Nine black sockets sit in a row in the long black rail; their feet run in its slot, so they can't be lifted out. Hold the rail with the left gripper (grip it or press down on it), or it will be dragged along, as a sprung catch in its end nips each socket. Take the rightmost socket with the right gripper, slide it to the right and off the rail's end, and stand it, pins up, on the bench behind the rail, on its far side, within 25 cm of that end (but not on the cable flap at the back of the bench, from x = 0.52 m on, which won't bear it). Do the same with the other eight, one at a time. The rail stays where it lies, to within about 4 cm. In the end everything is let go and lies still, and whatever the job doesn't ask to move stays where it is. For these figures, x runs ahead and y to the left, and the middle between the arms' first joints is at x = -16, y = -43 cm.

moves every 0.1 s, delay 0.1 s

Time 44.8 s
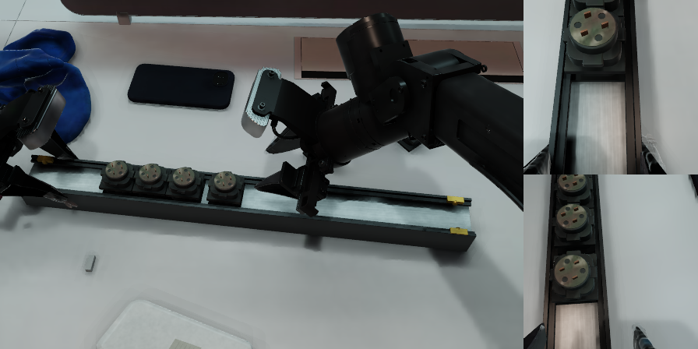C554 R499628346431571512518500598056 L440640350569572490488499401054

R469513499499497500500
R480511502
R491505502
R497502501
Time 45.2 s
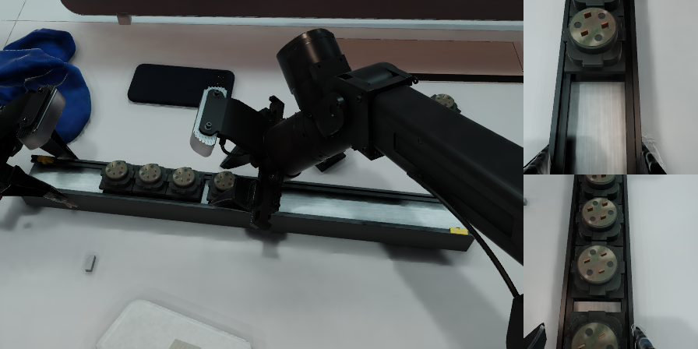C554 R488633344431571508512501599056 L440640350569572490488499401054

hold
hold
R500501501500499500461
R501501502500499500461
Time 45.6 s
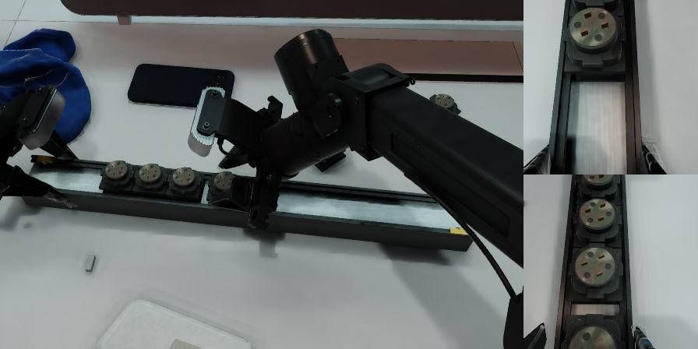C554 R488633345431571508512501599049 L440640350569572490488499401054

R502502500499500500476
R502502499499500500486
R515502497499500500486
R529502494500499500486
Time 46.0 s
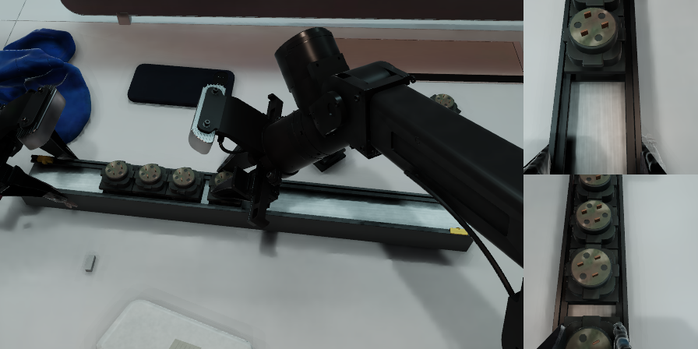C554 R488633345430571508512500599032 L440640350569572490488499401054

R550503490
R563503488
R569503487
R568503486
